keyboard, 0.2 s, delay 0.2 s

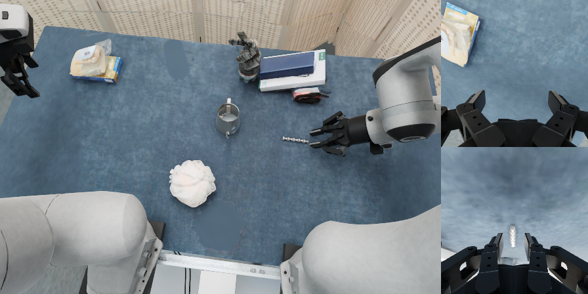R 285 777 329, -69 71 10, -15 -1 -99, 30. L -466 595 412, 0 100 0, 27 0 -96, 85. Camera 815, 0 93 36, 100 0 0

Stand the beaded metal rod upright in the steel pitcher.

R> a2 f5 j5 x1
